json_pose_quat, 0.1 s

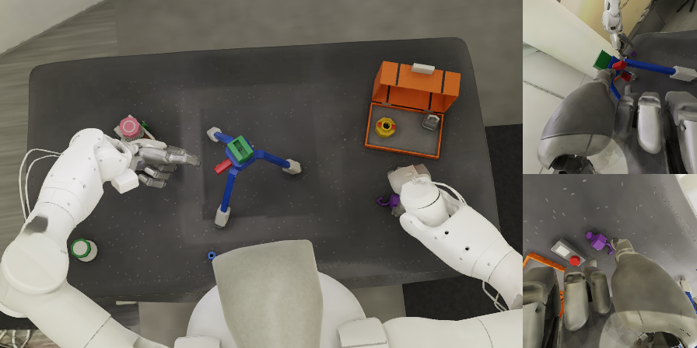R 350 -334 62, -17 -12 -98, -97 21 15, 51, tips -53 -67 198, -50 -126 197, -23 -77 97, -4 -81 91, 15 -88 82. L 447 141 205, -38 -92 -5, 20 -3 -98, 38, tips -46 75 198, -45 123 198, -21 75 100, -1 76 94, 18 83 84. Camera 75 26 1538, 24 -2 -97, -10 -100 0
{"right": {"position": [0.350, -0.334, 0.062], "rotation": [0.107, 0.630, -0.769, -0.007], "gripper": 0.051, "thumb": [-0.053, -0.067, 0.198], "index": [-0.050, -0.126, 0.197], "middle": [-0.023, -0.077, 0.097], "ring": [-0.004, -0.081, 0.091], "little": [0.015, -0.088, 0.082]}, "left": {"position": [0.447, 0.141, 0.205], "rotation": [0.067, -0.212, -0.692, 0.687], "gripper": 0.038, "thumb": [-0.046, 0.075, 0.198], "index": [-0.045, 0.123, 0.198], "middle": [-0.021, 0.075, 0.100], "ring": [-0.001, 0.076, 0.094], "little": [0.018, 0.083, 0.084]}}

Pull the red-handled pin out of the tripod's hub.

{"right": {"rotation": [0.108, 0.630, -0.769, -0.007], "gripper": 0.053, "index": [-0.049, -0.126, 0.197]}, "left": {"position": [0.447, 0.136, 0.206], "rotation": [0.067, -0.212, -0.691, 0.688], "gripper": 0.039}}
